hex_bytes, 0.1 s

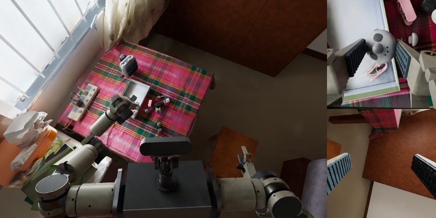R 458 1152 185, -3 39 92, -2 -92 39, 76. L -164 1181 478, 20 93 30, 81 1 -59, 39. Camera 1248, 1 93 36, 100 -1 0

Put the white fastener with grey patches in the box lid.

80080080080080080000080A7AE7F381A81E7BDFFF
